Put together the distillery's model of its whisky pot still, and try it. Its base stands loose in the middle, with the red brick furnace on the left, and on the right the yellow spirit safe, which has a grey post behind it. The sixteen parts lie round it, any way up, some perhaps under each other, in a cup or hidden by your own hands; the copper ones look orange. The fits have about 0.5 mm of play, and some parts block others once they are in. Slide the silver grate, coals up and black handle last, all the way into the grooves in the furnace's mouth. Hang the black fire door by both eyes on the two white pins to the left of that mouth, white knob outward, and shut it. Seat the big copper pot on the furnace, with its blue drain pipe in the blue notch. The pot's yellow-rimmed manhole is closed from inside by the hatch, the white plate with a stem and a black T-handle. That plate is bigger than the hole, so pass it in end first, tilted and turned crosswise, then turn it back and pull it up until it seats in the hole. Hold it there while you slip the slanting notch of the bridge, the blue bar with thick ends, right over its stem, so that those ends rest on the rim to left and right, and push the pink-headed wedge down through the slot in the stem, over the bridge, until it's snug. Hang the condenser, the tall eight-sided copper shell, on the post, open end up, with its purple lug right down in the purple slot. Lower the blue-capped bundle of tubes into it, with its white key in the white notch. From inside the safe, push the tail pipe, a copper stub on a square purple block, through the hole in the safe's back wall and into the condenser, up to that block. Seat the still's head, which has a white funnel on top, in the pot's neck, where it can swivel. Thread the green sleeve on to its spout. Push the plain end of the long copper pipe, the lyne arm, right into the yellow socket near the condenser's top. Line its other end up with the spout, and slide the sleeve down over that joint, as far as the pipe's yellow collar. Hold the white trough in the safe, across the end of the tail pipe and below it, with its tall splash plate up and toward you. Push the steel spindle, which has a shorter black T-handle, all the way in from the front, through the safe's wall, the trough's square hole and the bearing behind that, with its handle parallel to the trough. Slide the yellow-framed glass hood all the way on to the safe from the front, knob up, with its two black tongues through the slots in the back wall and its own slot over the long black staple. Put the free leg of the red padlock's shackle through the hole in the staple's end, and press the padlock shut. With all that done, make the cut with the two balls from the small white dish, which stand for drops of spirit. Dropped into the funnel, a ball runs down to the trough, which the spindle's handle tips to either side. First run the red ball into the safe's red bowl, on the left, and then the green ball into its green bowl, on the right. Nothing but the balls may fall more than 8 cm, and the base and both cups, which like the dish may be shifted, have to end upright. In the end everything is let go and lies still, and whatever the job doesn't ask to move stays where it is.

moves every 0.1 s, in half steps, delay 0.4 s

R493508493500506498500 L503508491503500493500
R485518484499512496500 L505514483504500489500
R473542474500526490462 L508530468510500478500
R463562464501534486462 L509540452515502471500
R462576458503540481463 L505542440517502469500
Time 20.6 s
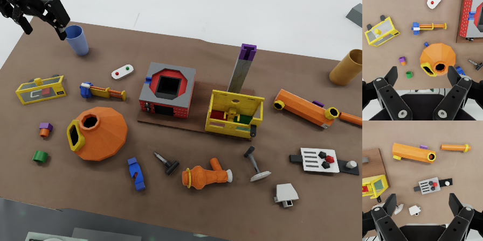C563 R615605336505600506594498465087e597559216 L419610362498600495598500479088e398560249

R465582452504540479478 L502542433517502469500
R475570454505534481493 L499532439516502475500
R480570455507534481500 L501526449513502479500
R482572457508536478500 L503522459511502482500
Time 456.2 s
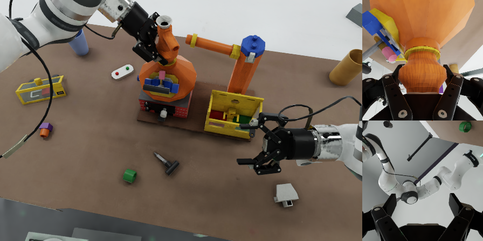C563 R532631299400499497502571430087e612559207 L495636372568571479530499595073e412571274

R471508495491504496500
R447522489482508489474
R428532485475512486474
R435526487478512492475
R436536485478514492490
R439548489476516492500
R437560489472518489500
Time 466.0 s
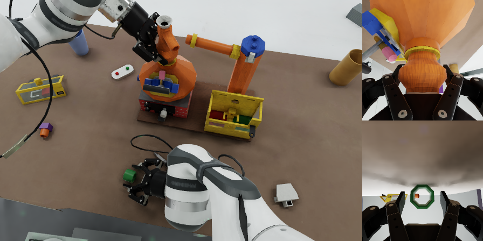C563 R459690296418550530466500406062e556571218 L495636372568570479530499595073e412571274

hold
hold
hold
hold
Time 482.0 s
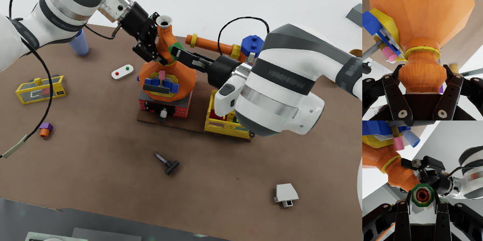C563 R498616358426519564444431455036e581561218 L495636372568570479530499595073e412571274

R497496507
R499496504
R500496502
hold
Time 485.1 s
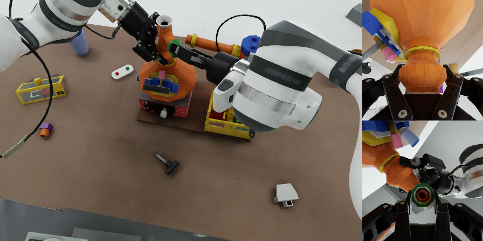C563 R497615361425518564445430455036e579562220 L495636372568571480530499596073e412571274

R487496521
R491498516
R492498514
R492498512
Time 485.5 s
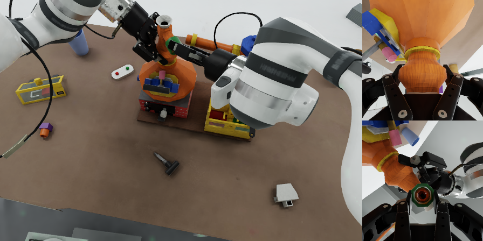C563 R496615363425518564445430455036e577563221 L495636372568571480529499596073e412571274

R494498511
R494498511
R496500509
R497500505
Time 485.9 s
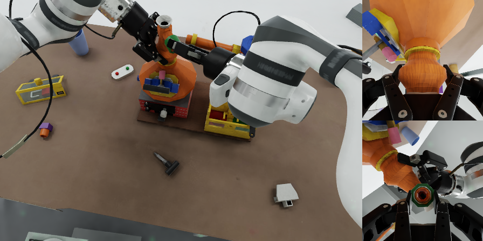C563 R495614364425518564445430455036e576563221 L495636372568571480529499596073e412571274

hold
hold
hold
hold
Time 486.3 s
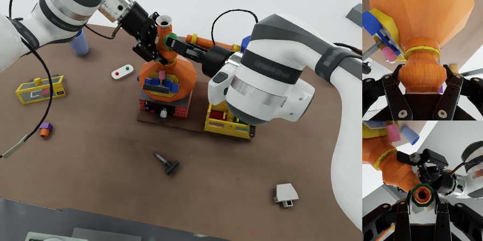C563 R495614365425518564445430455036e575564222 L495636372568571480529499596073e412571274

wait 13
R501502496
R503502495
R503502493
R503502493
R503502493
R503502493
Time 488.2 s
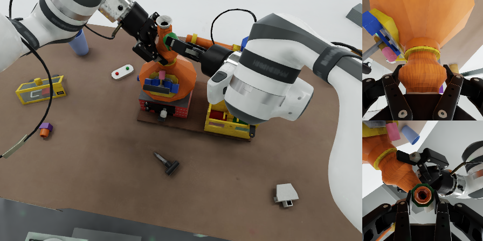C563 R494614365425518564444430455036e575564222 L495636372568571479530499595073e412571274

R503502493
R503502493
R503502493
R503502495
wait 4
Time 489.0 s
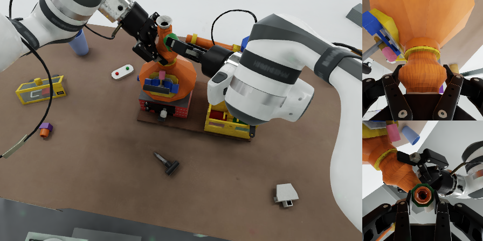C563 R495614365425519564444430455036e575564222 L495636372568571479530499595073e412571274

hold
R498500502500502498514
R498500502500502500514
R498500502500502500514
R498500502500502500511
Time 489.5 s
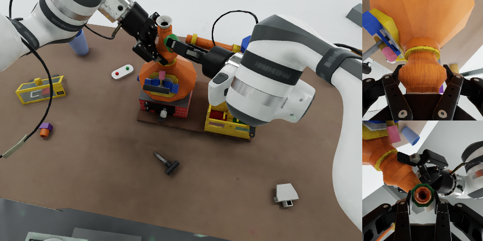C563 R495614364425519564444430456036e576564222 L495636372568571479530499595073e412571274

hold
hold
hold
hold
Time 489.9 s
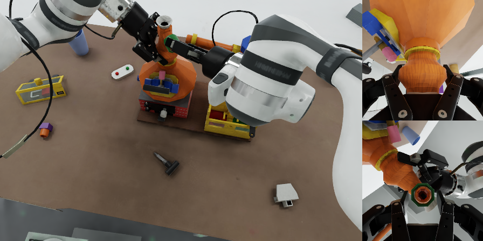C563 R495614364426519564444430456050e576564222 L495636372568571479530499595073e412571274

hold
hold
hold
hold
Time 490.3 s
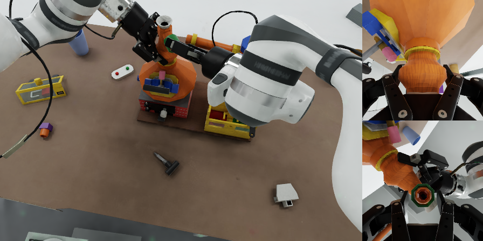C563 R495615364426519565444430456050e576563222 L495636372568571479530499595073e412571274

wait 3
R507496495
R516496487
R530492474502498498500
R541490460501496496500
R553488446502492487500
R562486436502486479500
R564478438504480467500
R563470444505476462500
R560466459505472458500
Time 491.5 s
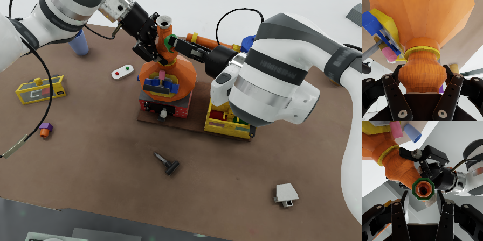C563 R498613364427519566442431456050e578563220 L495636372568571479530499595073e412571274

R558466471505470458500
R560476485502470457500
R563484491502468457500
R569492500502466457500
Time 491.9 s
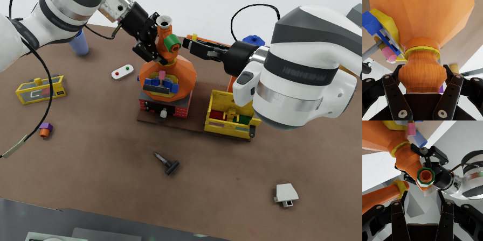C563 R507608359426529561435445448050e587560216 L495636372568571479530499595073e412571274

R574492505502466457500
R575496511500466457500
R575500513500466457500
R577506519500466455500
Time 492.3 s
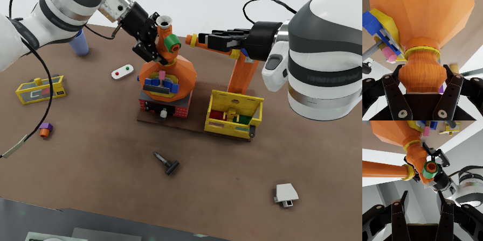C563 R516602358426542553433463436050e593559213 L495636372568571479530499595073e412571274

R578514524502464453500
R569530530503462451500
R563542531503462449500
R538564532501460449500
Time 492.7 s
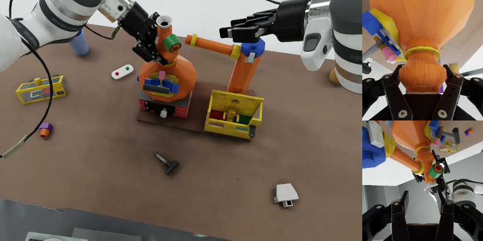C563 R527597358426552542441478423050e595559214 L495636372568571479530499595073e412571274

R520580531499460449500
R513576526496472458500
R506576523496480464500
R507570517495486470500
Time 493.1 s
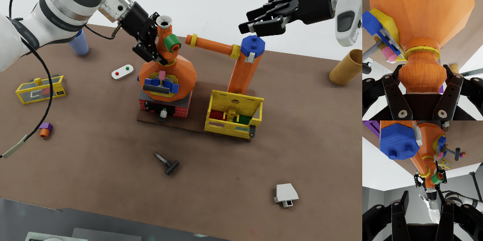C563 R536595360428562531455492411050e591561220 L495636372568571479530499595073e412571274

R510562508493486473500
R515556503492488477500
R519550503492490479500
R519548503492494481500
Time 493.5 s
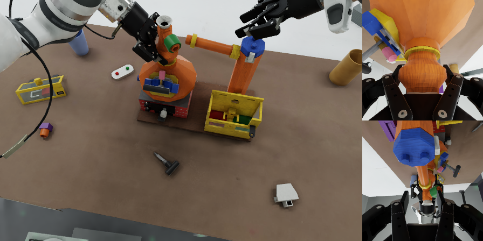C563 R534601363433571522469501405050e584564228 L495636372568571479530499595073e412571274

R519550503491496481500
R516550501491496481500
R514552501491496481500
R518548501491496483500
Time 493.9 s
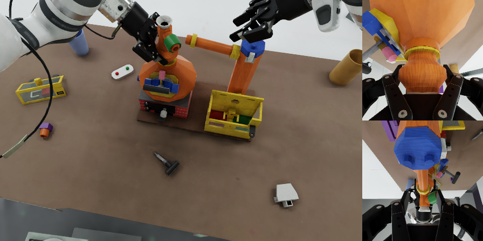C563 R532605364436574519475503403050e581566231 L495636372568571479530499595073e412571274

R520542500491498485500e502510520
R524538500489500486500
R526534499489500486500
R528532499492502487500
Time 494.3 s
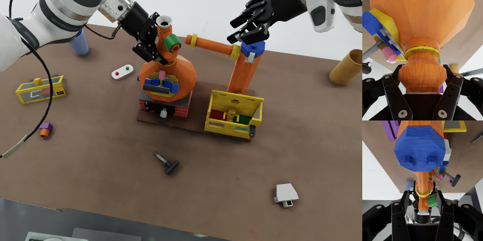C563 R531607364437575518477504403050e580567233 L495636372568571479530499595073e412571274

R526532497490502488500
R520528496490502490500
R512520498493502493500
R504512501495502495500
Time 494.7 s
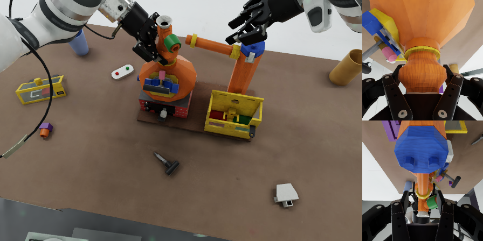C563 R531608365438576517478504402050e580568234 L495636372568571479530499595073e412571274

R500504502
hold
hold
hold
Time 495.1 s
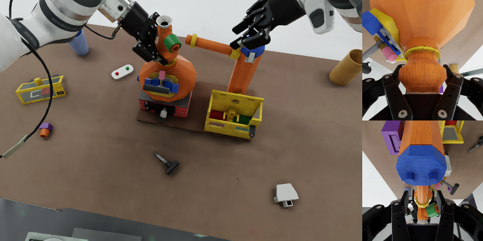C563 R534612364441580515478502402050e580568235 L495636372568571479530499595073e412571274

hold
hold
hold
hold
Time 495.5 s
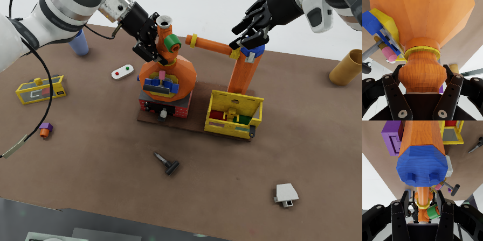C563 R533612364442580514478501402050e579569236 L495636372568571479530499595073e412571274

hold
R496504501496500501500
R494508501490500502500
R487516504488498502500
R482524511487498504500
R473530517491500504500
R467530518495500505500
R468518516497502507500
